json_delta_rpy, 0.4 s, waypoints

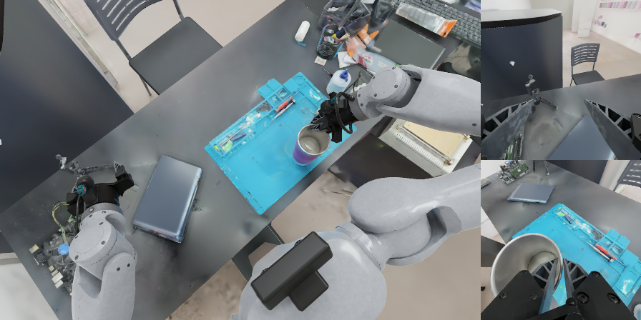R 257 -320 172, 33 47 -82, 75 -66 -7, 7. L 462 206 271, 81 -10 -58, -13 -99 -2, 83. Camera 138 30 953, 21 -16 -97, -61 -79 0

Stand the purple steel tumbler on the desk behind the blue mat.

{"right": {"position": {"x": 152.8, "y": 40.1, "z": 10.3}, "rotation": {"roll": 0.1, "pitch": -0.5, "yaw": -23.7}, "grip": 0.00}}
